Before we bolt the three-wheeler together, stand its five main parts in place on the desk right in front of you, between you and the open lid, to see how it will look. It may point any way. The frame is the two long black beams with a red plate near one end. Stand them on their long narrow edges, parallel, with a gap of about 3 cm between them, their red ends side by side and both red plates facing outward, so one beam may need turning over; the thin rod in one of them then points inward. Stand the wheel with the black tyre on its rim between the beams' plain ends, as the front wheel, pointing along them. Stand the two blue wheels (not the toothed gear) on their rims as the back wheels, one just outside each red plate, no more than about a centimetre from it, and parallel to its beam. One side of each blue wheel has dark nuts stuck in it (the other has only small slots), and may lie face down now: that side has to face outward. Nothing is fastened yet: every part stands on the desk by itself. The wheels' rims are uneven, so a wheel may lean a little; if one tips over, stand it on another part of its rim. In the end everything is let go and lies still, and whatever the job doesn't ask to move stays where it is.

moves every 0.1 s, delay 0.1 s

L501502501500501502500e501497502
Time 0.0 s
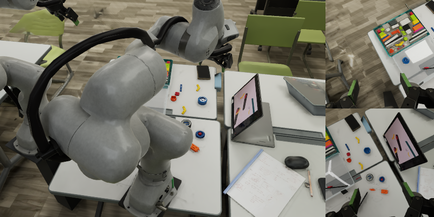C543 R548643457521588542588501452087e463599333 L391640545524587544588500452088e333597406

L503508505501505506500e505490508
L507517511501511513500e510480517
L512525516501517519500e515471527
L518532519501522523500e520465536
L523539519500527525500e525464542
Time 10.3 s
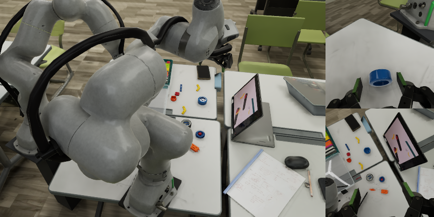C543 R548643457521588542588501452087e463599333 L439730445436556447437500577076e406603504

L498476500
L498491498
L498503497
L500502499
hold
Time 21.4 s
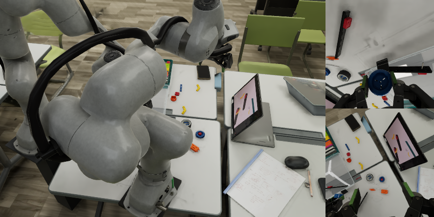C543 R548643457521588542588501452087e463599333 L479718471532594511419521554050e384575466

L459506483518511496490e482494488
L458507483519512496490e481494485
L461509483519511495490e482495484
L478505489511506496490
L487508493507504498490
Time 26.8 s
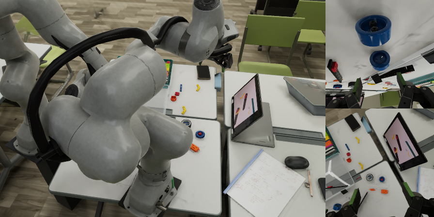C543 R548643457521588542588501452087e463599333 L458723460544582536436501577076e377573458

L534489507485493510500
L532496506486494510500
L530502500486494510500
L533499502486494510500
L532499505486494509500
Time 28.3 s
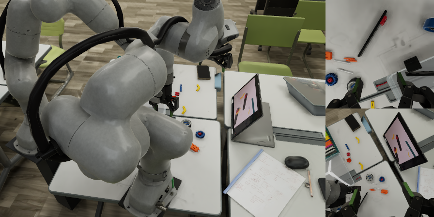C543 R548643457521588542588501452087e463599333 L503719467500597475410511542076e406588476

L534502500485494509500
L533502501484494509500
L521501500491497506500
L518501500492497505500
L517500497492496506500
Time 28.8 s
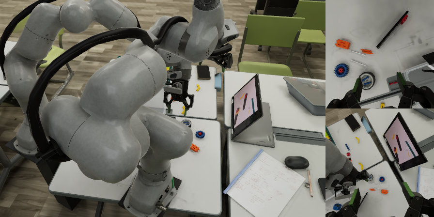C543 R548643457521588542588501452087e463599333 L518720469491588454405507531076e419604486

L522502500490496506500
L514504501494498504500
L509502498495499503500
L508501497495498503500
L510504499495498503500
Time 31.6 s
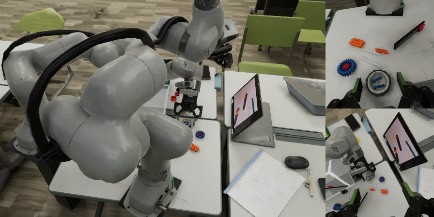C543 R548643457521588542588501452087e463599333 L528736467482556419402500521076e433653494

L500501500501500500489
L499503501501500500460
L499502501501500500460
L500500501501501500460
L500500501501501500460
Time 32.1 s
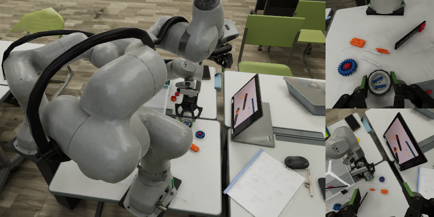C543 R548643457521588542588501452087e463599333 L529736466482557419402500521051e433651494

L498490500503496504460
L496479498505491508460
L490476495507488510460
L485484493507487511490
L484495489507487511490
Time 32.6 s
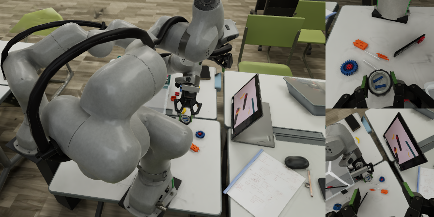C543 R548643457521588542588501452087e463599333 L526729466485561422401486508051e431636495

L484495490507487512490
L483492491508487512490
L483494491508487511490
L482497489508486511490
L483497489507486511490
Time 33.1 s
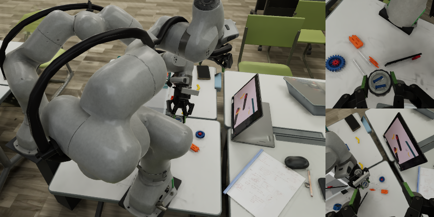C543 R548643457521588542588501452087e463599333 L518726461489569428408465481051e425617492

L483497490507487511490
L483497491508487512490
L483498490508487512490
L483498489508487511490
L482499490507487511490
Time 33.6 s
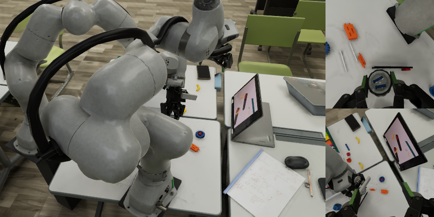C543 R548643457521588542588501452087e463599333 L509725456490576435426451454051e420604485

L482499491508487512490
L483499491508487512490
L483499490508487511490
L482500491508487511490
L482501492508487512490
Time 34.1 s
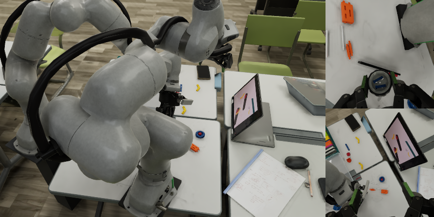C543 R548643457521588542588501452087e463599333 L500725451488581443452445432051e415596477

L483500491508488512490
L483500491508488512490
L482500491508487511490
L482501492508487511490
L482501491508488512490
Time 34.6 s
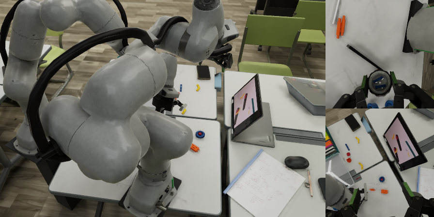C543 R548643457521588542588501452087e463599333 L490725446482585451483448416051e412591471

L483501491508488512490
L483501491508488512490
L482501492508487512490
L482501492508487512490
L483501491508488511490
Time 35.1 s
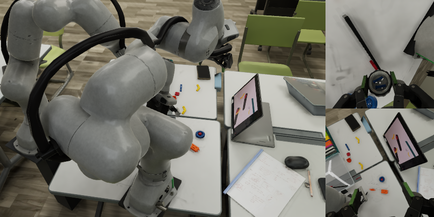C543 R548643457521588542588501452087e463599333 L481726441474587457515460410051e410589466

L482502491508488512490
L483502491507487512490e499499497
L483503492507488512490
L483504492508488512490
L485505491507489511490
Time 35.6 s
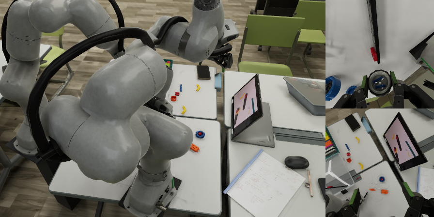C543 R548643457521588542588501452087e463599333 L472727436464585461544479413051e409588463

L488505492506490509490
L490504496505492507490
L495501498502496504490
L498502498501498503490
L498505498502497503490
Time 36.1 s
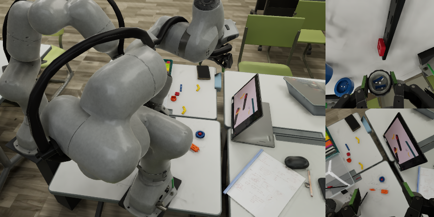C543 R548643457521588542588501452087e463599333 L466729433458583463558493419051e410589461

L498507497502496503490
L498507497502497503490
L498506498502497503490
L499505498502497503490
L500502498
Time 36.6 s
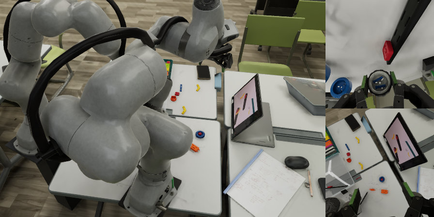C543 R548643457521588542588501452087e463599333 L465733432456582463563499422051e412590461

hold
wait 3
L501501500
L501504500
L501505500
L501505499
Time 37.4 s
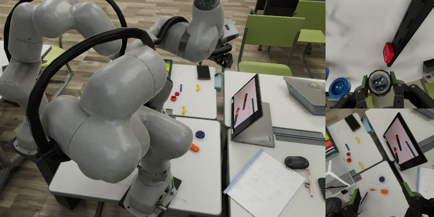C543 R548643457521588542588501452087e463599333 L465734432455582463564500423051e413591460

L501504500
L501505500
L501506500
L501505500
L501504499
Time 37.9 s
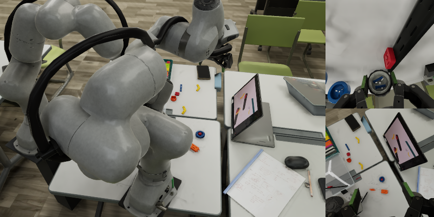C543 R548643457521588542588501452087e463599333 L465736432455582464564500423051e414592460

L501506499
L500500500
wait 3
L500500500500500500525
L500499500500500500525
L500499500500500500525
L500498500500500500517
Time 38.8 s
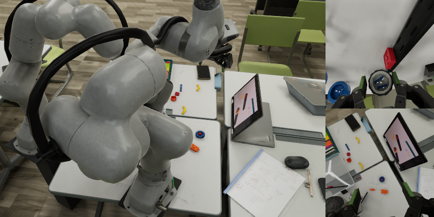C543 R548643457521588542588501452087e463599333 L465736432455582464564500423063e414592460

L499490500500500500508
L499481500
L499468500
L499463501
L499477501
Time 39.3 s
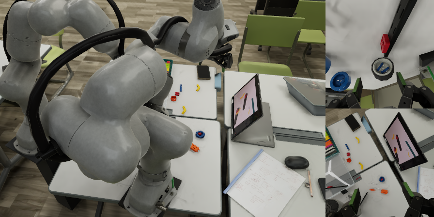C543 R548643457521588542588501452087e463599333 L465726432456582463564500423075e410588460

L499494501
L499505501
L501503501
hold
hold
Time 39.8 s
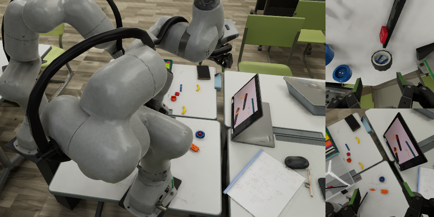C543 R548643457521588542588501452087e463599333 L465723432456582463564500423075e407586460

hold
hold
hold
L510495504504503495487
L521491508507506489487
L528491509509507485478
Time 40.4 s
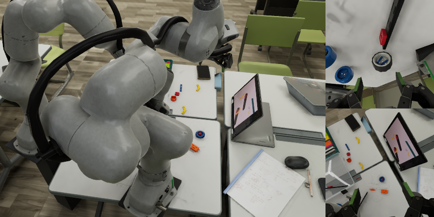C543 R548643457521588542588501452087e463599333 L468722434459585468561500421068e406586460

L526498510509507486488
L527505513509507486482
L528505512509507486492
L516503507506504492494
L512504505505503493500
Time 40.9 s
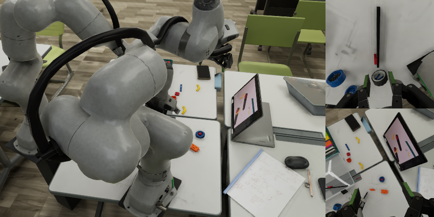C543 R548643457521588542588501452087e463599333 L482721439478597486550498413044e403584457

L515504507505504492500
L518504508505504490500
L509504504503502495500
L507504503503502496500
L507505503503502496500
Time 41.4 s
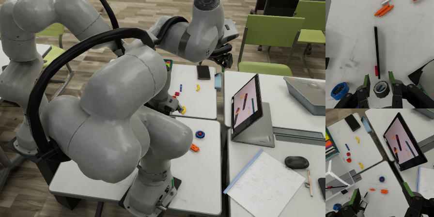C543 R548643457521588542588501452087e463599333 L489723441489599493545499411044e403584456

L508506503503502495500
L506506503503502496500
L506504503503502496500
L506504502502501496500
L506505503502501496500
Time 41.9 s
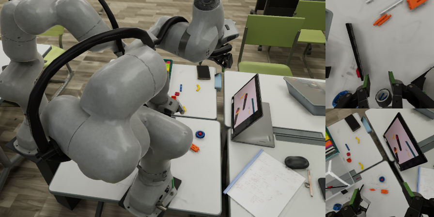C543 R548643457521588542588501452087e463599333 L492725442496600499541500409044e404585455

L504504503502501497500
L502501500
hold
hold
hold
